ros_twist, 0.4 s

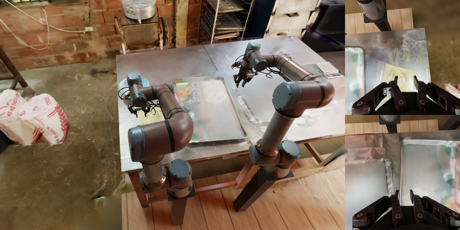R 536 -242 234, 0 1 -100, 8 100 1, 36. L 421 478 198, 0 0 -100, 10 100 0, 50. Camera -418 432 1167, 63 -12 -76, -19 -98 0

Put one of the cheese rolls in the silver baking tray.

right_twist: {linear: {x: 0.001, y: 0.001, z: 0.000}, angular: {x: 0.00, y: 0.00, z: 0.00}}
right_gripper: {position: 0.037}
left_twist: {linear: {x: 0.059, y: -0.143, z: -0.203}, angular: {x: 0.01, y: 0.00, z: -0.37}}
left_gripper: {position: 0.050}
